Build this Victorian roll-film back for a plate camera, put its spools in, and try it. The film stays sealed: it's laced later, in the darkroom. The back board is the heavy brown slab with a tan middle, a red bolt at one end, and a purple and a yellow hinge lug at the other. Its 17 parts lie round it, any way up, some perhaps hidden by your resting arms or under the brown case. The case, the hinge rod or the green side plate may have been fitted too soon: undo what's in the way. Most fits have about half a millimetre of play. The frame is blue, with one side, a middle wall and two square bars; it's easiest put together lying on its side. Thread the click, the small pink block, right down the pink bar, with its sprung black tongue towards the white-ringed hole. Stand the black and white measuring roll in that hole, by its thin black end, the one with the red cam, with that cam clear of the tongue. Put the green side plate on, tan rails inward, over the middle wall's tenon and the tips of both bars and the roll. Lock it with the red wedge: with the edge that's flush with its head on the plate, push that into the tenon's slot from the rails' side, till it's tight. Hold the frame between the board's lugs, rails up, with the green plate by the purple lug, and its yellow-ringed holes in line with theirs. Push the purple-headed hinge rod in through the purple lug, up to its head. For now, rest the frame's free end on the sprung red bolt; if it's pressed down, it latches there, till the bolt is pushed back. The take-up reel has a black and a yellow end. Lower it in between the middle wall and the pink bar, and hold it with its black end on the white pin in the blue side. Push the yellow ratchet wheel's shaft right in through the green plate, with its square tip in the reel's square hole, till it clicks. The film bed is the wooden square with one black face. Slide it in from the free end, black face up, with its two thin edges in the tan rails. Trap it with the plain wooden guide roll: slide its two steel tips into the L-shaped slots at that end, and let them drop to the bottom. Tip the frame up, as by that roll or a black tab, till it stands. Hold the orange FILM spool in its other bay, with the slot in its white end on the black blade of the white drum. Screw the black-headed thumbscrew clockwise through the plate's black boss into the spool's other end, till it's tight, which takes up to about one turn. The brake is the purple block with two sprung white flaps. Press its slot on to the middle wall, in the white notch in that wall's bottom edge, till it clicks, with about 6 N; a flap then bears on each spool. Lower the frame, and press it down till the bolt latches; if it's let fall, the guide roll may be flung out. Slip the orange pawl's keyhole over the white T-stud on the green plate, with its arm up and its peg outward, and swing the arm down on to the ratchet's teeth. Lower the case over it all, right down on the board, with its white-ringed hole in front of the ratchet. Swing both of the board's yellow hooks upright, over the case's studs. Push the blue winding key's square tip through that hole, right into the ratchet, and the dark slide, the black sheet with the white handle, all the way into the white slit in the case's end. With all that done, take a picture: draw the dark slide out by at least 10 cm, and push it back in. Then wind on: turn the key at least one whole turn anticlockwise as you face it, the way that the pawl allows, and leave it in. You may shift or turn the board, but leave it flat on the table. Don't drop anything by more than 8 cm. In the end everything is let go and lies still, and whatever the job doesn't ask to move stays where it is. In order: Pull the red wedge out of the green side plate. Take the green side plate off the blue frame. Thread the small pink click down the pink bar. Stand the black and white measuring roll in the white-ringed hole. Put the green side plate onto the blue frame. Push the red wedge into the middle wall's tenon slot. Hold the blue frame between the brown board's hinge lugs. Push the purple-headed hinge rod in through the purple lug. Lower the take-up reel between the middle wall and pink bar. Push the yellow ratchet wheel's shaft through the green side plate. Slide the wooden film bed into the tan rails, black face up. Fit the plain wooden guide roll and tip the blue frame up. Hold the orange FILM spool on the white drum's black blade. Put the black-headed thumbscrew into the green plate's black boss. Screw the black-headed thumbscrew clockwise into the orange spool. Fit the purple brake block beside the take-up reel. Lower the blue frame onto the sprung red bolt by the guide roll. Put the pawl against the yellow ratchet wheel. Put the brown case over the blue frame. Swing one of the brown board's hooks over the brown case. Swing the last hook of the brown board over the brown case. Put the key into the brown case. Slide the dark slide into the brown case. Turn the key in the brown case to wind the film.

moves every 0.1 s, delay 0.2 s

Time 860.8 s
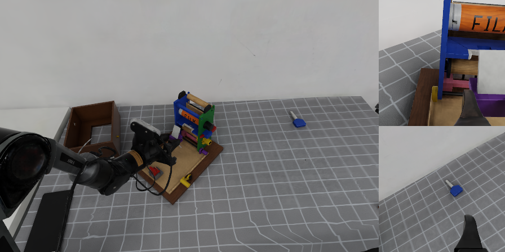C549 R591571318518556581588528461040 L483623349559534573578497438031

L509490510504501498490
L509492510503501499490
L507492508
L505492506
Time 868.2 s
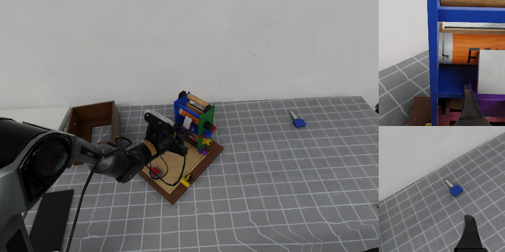C549 R591571318518556581588528461040 L491621357561530573577500436031

L501500503
L502500503
L502500504
L502500504
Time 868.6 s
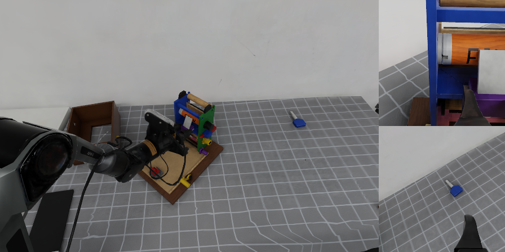C549 R591571318518556581588528461040 L491621357562530573576500435031

L502500503
L502501503
L501501502
hold
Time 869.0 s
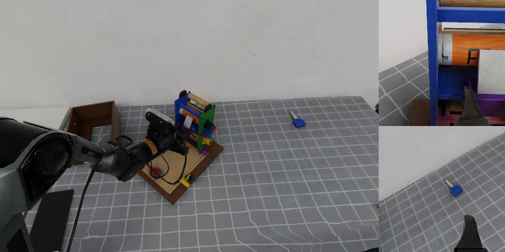C549 R591571318518556581588528461040 L491621358561530573576500435031

hold
L501500501500500499514
L500500501500500500514
L500500500500500500512
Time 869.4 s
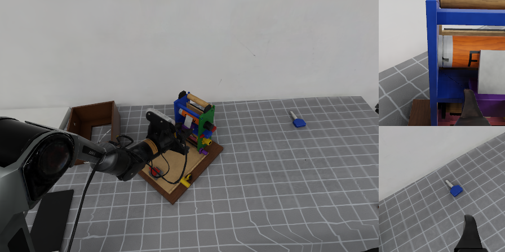C549 R591571318518556581588528461040 L492621358561530573576500435032

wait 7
L495498497
L492496493
L487496489
L486495486499500501500
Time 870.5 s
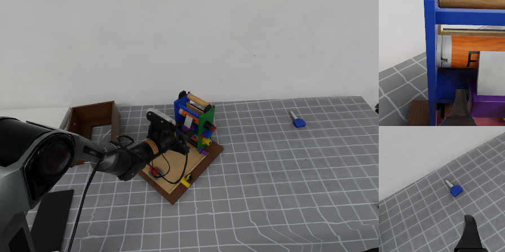C549 R591571318518556581588528461040 L492621358562530573576500435045

L486494487
L489494489
L494499494498500501460
L498502497497500502460
